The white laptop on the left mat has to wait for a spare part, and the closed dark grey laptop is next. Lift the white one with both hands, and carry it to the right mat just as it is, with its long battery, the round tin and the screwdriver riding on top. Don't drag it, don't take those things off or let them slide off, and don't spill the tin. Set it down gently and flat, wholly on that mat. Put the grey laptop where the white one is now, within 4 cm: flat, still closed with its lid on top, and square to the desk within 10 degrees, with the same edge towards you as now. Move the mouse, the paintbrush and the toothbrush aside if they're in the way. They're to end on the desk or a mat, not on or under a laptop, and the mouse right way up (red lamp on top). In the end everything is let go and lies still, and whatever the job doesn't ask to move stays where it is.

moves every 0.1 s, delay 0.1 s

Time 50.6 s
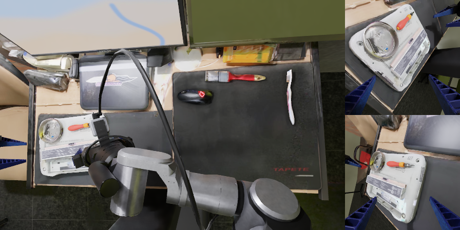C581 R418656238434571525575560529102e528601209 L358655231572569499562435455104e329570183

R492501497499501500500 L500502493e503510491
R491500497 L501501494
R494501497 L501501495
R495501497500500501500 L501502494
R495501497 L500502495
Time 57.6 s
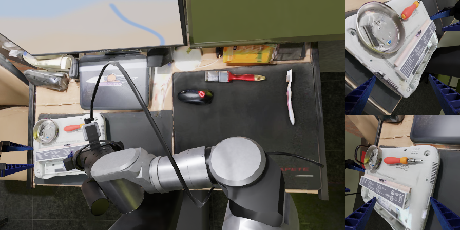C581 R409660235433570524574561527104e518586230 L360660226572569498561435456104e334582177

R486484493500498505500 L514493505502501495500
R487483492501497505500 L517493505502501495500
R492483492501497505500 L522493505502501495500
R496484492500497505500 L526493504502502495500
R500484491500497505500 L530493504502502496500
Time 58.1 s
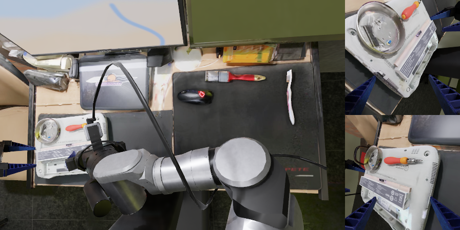C581 R412660236434571526575560527104e521585229 L364660227573569498561434455104e334583176

R502484490500497506500 L532493503502502496500
R503484490499497506500 L532493502502502495500
R503484490499497506500 L532493503501501495500
R503484490500497506500 L533493503501501496500
R503484490500497506500 L533493502502502496500
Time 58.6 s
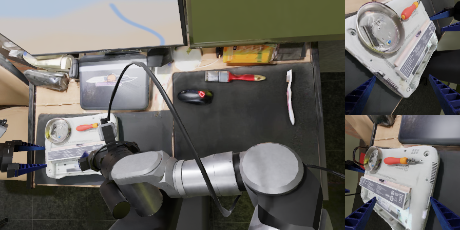C581 R423660235434571526575561526104e530583227 L374659227572569498561435455104e335584173

R503484490500496505500 L533492502502502496500
R502484491500496505500 L533492502501502496500
R494485491500497506500 L524493502501502495500e506509499
R493485491500497506500 L523493502501501495500e506509499
R494483491500497506500 L524492504501501496500
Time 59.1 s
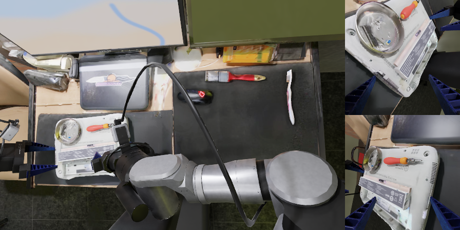C581 R431660235434571526575561526104e538581224 L382660226572569497560434455104e337586171

R495484492500497506500 L525491503502502496500
R490485491500496506500 L520492502501501496500
R488485491500496505500 L519493502501501495500
R488484491500496505500 L519493501501501496500
R489484492500497506500 L519492502502501496500
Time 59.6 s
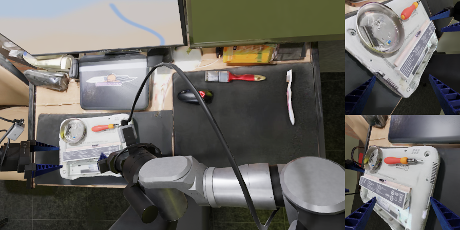C581 R435660235435571527576560525104e541580223 L386659227572569497561435454104e337587170

R488484492500497506500 L519492502502501495500
R487484492500497506500 L518493502501501495500
R487484493500496506500 L518493502501501496500
R487484492500496506500 L518492502501501496500
R485484492500497505500 L516492502501501496500
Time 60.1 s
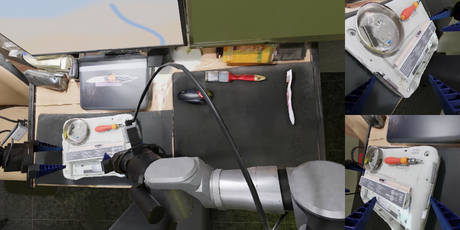C581 R438660235434571527575561525104e544579222 L389659227572569497560435454104e338587170

R483484491500497505500 L514492502501501496500
R483485492500496506500 L513492502501501496500
R482485492500496506500 L513492502501501495500
R482485492500497506500 L513492502501501495500
R483485493500497505500 L513492502501501495500
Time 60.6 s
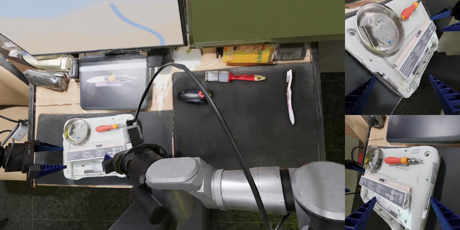C581 R438660234434570527575561525104e544579221 L389659226572569497560435454104e338587170

R482484493500497505500 L513492503501501496500
R482484493500497506500 L513492503501501496500
R482485492500496506500 L513492503501501495500
R482485493500496506500 L513492503501501495500
R482484493500497505500 L513492502501501496500
